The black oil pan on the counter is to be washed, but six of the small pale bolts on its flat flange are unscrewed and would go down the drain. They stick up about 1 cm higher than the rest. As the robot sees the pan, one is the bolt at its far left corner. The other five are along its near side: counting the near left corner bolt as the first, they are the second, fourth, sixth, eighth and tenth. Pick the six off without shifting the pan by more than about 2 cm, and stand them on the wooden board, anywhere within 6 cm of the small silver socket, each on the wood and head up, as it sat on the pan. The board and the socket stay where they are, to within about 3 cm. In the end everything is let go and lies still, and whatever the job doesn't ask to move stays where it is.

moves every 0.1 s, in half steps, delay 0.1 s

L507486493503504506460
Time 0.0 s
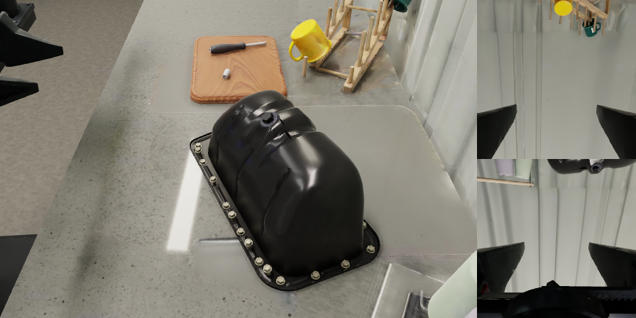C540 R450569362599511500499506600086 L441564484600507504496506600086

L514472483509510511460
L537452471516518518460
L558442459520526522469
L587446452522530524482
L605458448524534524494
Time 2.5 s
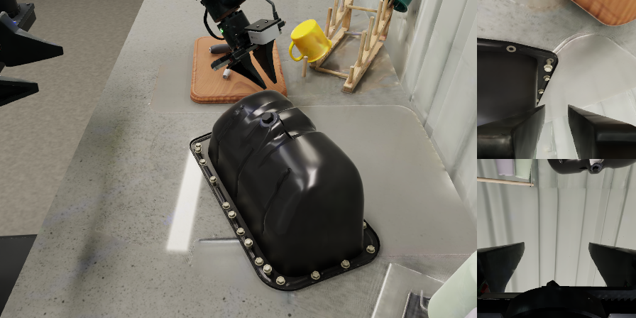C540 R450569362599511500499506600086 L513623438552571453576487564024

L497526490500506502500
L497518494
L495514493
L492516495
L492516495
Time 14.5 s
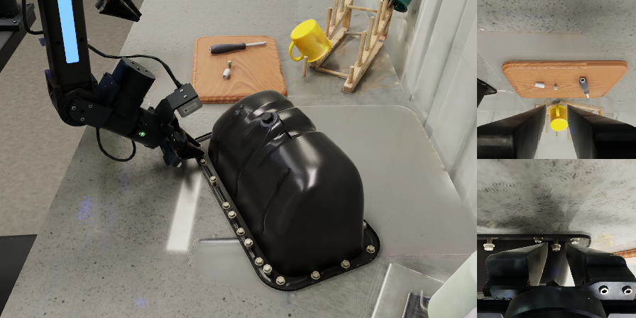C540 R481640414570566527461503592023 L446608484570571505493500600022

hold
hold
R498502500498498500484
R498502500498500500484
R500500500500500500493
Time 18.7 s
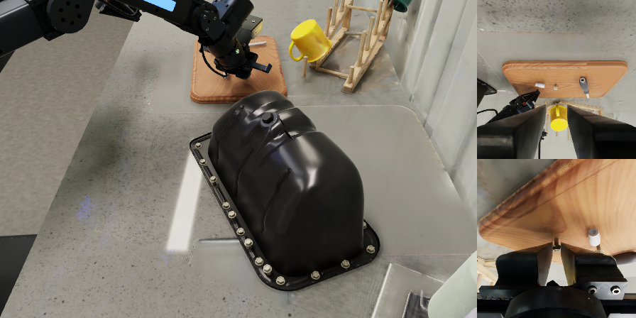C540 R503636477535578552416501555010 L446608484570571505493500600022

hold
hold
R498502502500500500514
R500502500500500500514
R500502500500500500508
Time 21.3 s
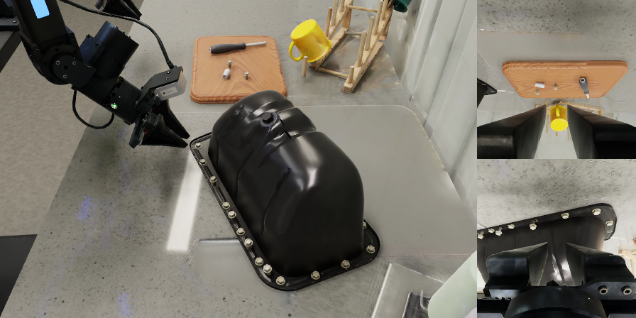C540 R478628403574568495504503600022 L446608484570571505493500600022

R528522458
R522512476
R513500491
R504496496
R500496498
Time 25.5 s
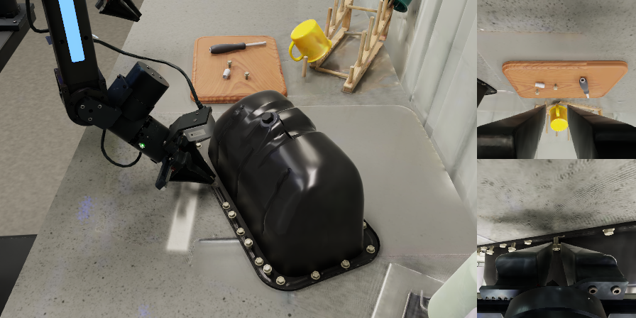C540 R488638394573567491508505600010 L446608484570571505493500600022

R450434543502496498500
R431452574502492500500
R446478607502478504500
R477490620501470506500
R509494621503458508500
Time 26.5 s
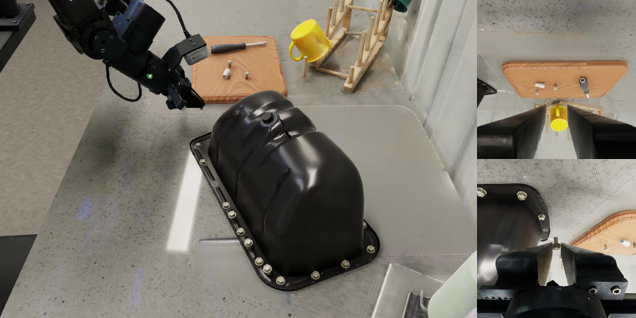C540 R482627436563573527458502591010 L446608484570571505493500600022

R540500608499442510500
R542502612499442510500
R542502610501452508500
R536504604499460508500
R529518581499474506500
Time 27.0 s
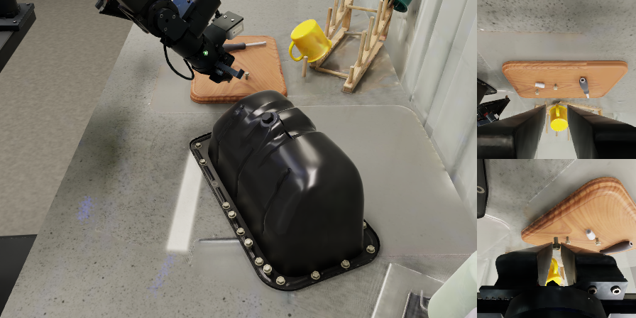C540 R495627461544576549426499568010 L446608484570571505493500600022

R518530562499484506500
R505534537499492506500
R500528520
R503514514
R505508514
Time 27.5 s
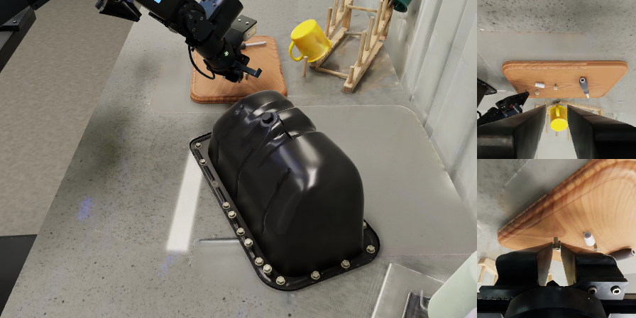C540 R499634470537578550421498561010 L446608484570571505493500600022

R501506512
R499504510
R499502508
R499500510
R499500510
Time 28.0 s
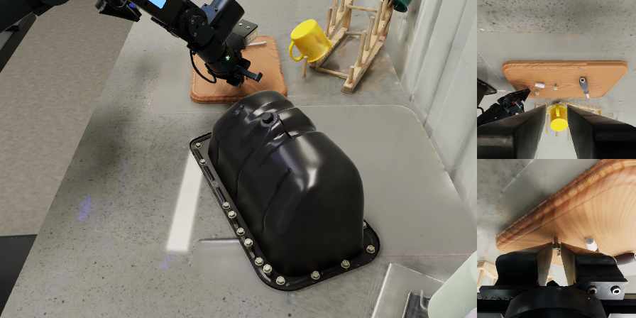C540 R499636471537578550421498561010 L446608484570571505493500600022

R499502510
R499502508
R497502508
R497502506
R497502506
R495502506
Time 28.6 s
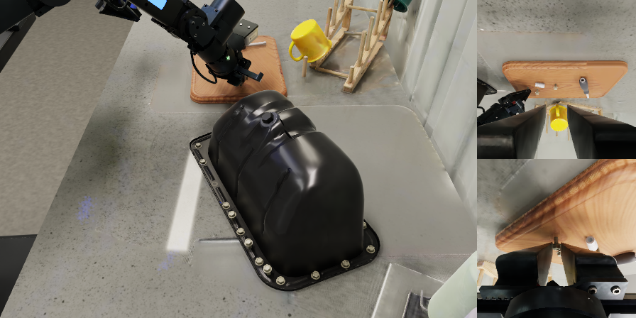C540 R500636471537578551421498561010 L446608484570571505493500600022

R495502506
R498502504
R498502502
hold
hold
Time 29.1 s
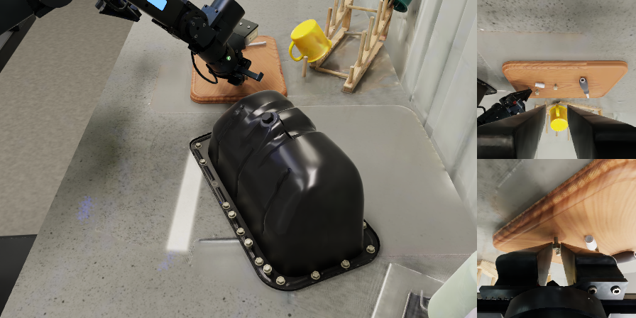C540 R500636472537577552420497561010 L446608484570571505493500600022

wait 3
R498502500500500500513
R498502500500500500513
R500500500500500500509
R504494500
R504494500
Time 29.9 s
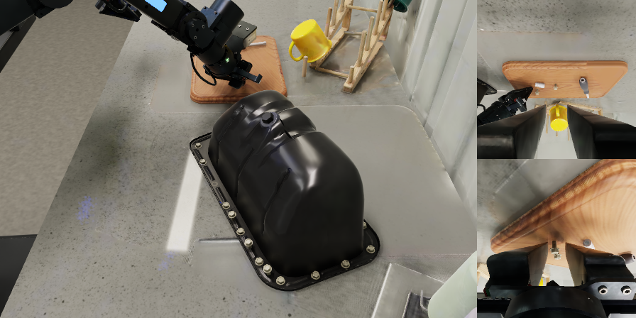C540 R499637472536578552420496560022 L446608484570571505493500600022

R504494500
R504494500
R499476492
R494458481
R480438458502502496500
R467428441503504494500
R456450414503510492500
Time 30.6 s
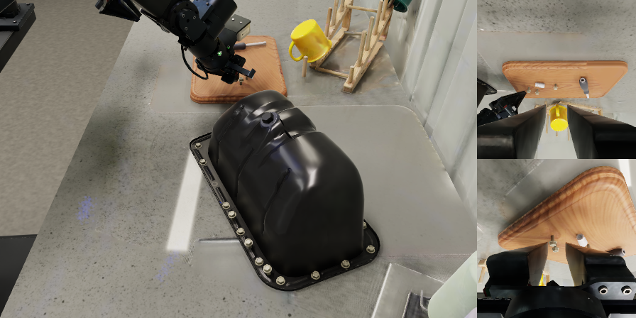C540 R494631466535578551421496561022 L446608484570571505493500600022

R445476396503516490500
R440494386505524488500
R445492384505528486500
R461482384508532483500
R471480381508534483500
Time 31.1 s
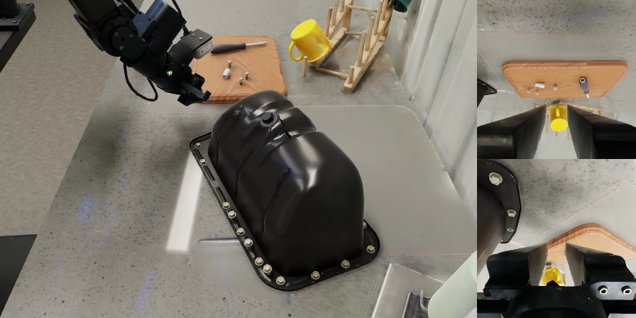C540 R478628439546577545430500572022 L446608484570571505493500600022

R484484372506534482500
R494484369506534482500
R513484365506532482500
R527484366505528484500
R544484372505520486500
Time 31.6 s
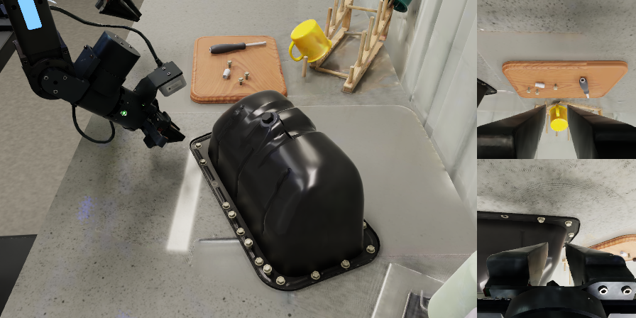C540 R474628407563571531453504588022 L446608484570571505493500600022

R554486378503512490500
R560492391501504492500
R559502401
R547514422
R534524441
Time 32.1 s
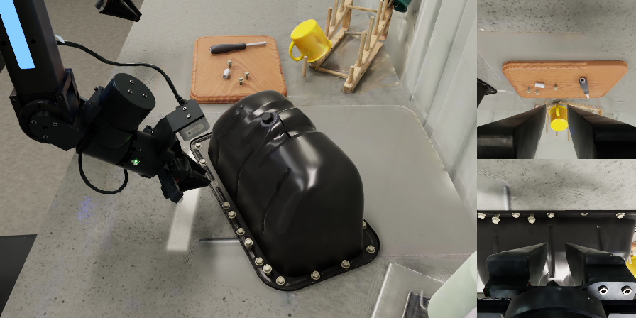C540 R488627378570567525463504593022 L446608484570571505493500600022

R519524466
R514516479
R507506491
hold
hold
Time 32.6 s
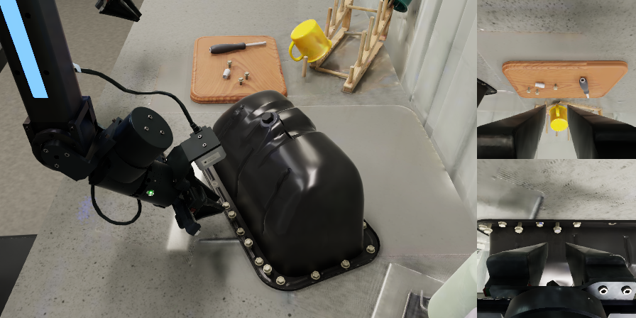C540 R492632371569567526461504592022 L446608484570571505493500600022

hold
hold
hold
hold
R510514505
R519530510
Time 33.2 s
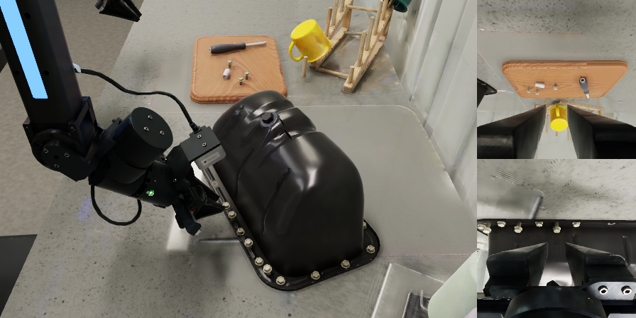C540 R493632371569567527460504592022 L446608484570571505493500600022

R527540513
R529540513
R521526508
R512512503
R506502501
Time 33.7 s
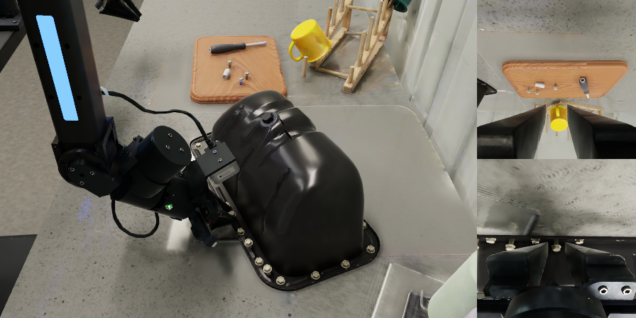C540 R497640373569567527460504591022 L446608484570571505493500600022

hold
hold
hold
hold
hold
R502500500500500500485
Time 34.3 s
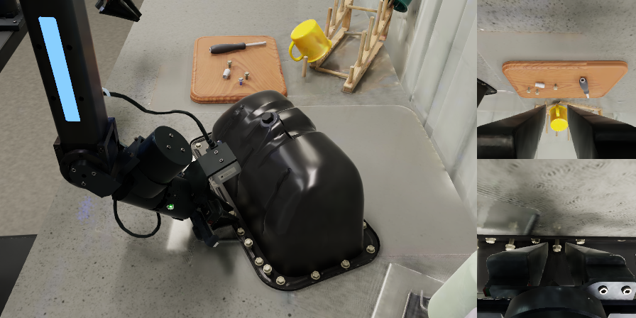C540 R498640373569567527460504592022 L446608484570571505493500600022

R502500500500500500485
R500500500500500500493
hold
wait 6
R494488497
R488476495
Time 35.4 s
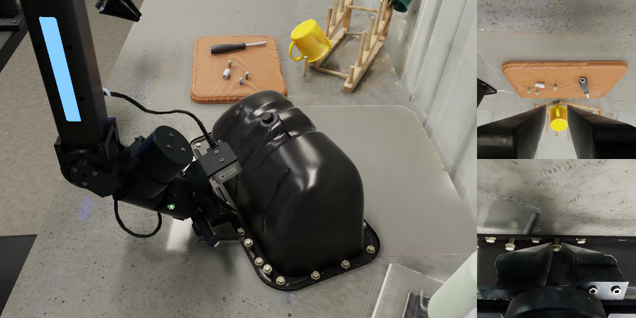C540 R498640373569567527460504592010 L446608484570571505493500600022

R478448494
R472428493
R453436532
R433454570
R430478604500492502500
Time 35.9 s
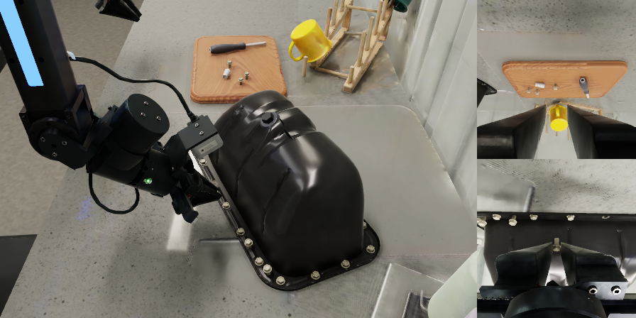C540 R489629376569567527460505592010 L446608484570571505493500600022

R442486609500490500500
R453490612498486502500
R461492617498482502500
R474494622496478504500
R482496625493476505500
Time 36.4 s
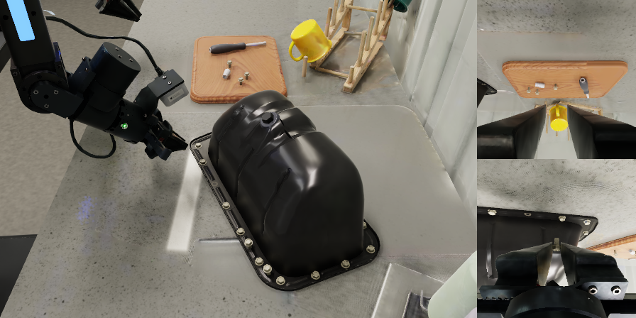C540 R476627405563569535447505585010 L446608484570571505493500600022

R496498626493474507500
R503504623493472509500
R517506620491472509500
R523506621491470509500
R533504618491472507500
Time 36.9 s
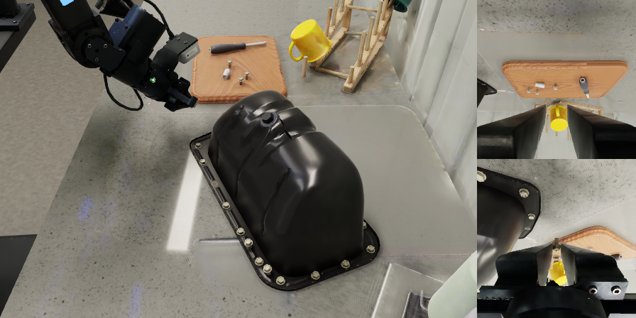C540 R477626436551574545429506570010 L446608484570571505493500600022

R542506614493474507500
R544508607493480507500
R543508598493484507500
R531520573495490506500
R523532554496494504500
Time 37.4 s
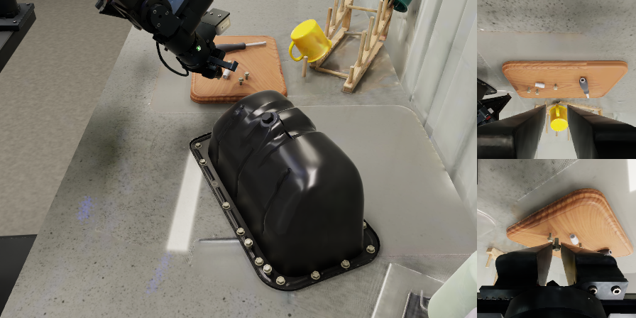C540 R489627463540577550419505558010 L446608484570571505493500600022

R514538527
R507532513
R507518507
R507512507
R508508505
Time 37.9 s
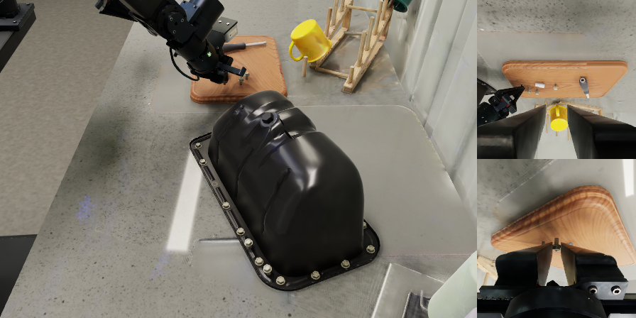C540 R491634468538578549417505556010 L446608484570571505493500600022

R506508503
R504506502
R506504503
R506502505
R504502502
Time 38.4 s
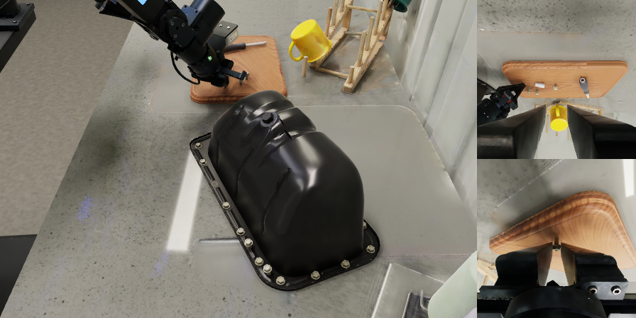C540 R491636468538579549417505556010 L446608484570571505493500600022

R504502502
hold
hold
hold
R502500500500500500513
R502500500500500500513
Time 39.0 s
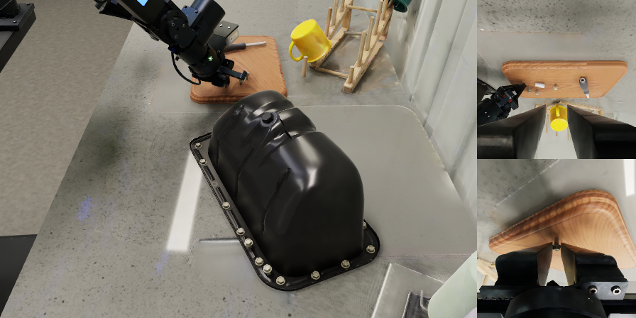C540 R492636469538578549417505556012 L446608484570571505493500600022

R502500500500500500508
hold
hold
hold
R495480491
R490462483
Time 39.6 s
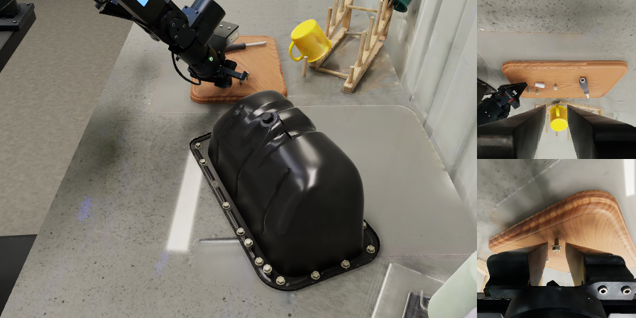C540 R491636468538578549417505556022 L446608484570571505493500600022

R476442460
R467430443502502498500
R458454412504508496500
R450478393507514495500
R451494381507520493500
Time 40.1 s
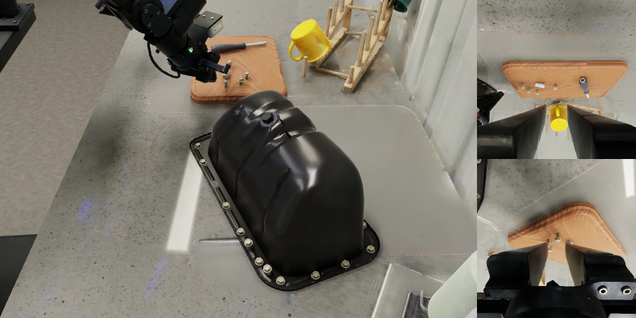C540 R482627454539579548419505558022 L446608484570571505493500600022

R461490380509526491500
R477484379511530487500
R487486376511532487500
R500486371511532487500
R508486370511534487500
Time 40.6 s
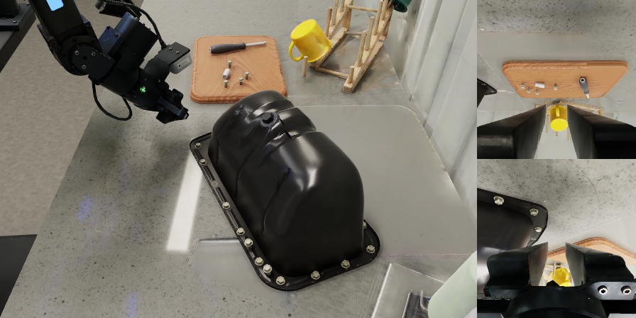C540 R472628423552575541433506574022 L446608484570571505493500600022

R522484371511532489500
R532486372509530489500
R544486376509524489500
R549488380507520491500
R555492385505512494500
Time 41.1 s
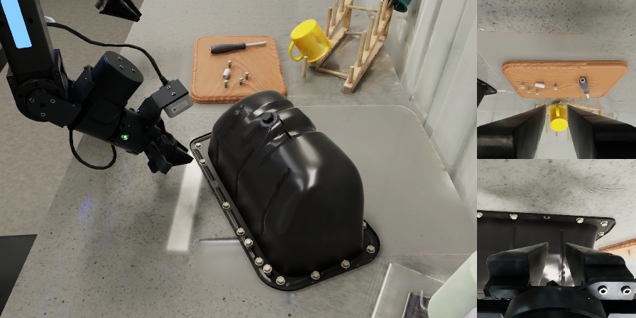C540 R480627391566569529456505589022 L446608484570571505493500600022

R561494389502508496500
R558500397
R551510404
R537520427502494502500
R527528444502494500500
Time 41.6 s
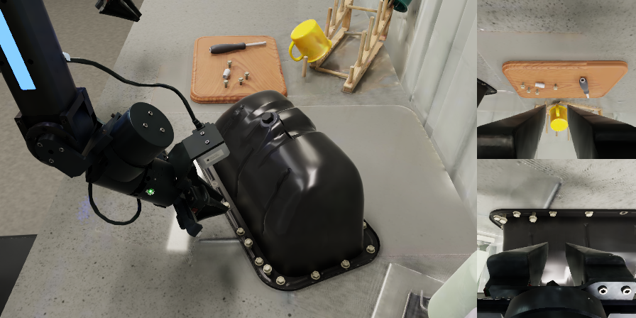C540 R495627364570567525463505593022 L446608484570571505493500600022

R515526469
R510516481
R505504494
hold
R498498504
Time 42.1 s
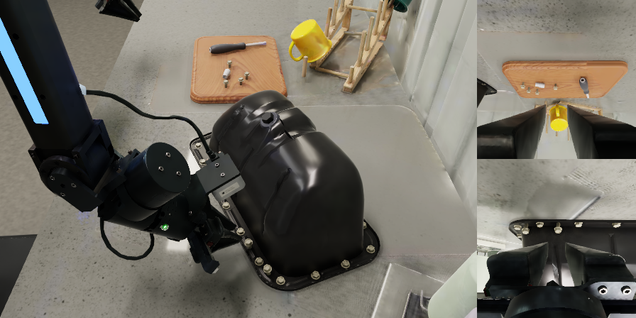C540 R499632357570567526461504592022 L446608484570571505493500600022

R498498504
R498498504
R498500504
hold
hold
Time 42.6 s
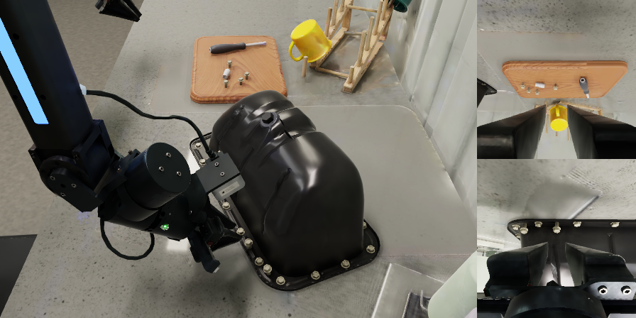C540 R499632357570566527460504592022 L446608484570571505493500600022

hold
R508514505
R519530508
R527538511
R531538511
R524524506
R514512499
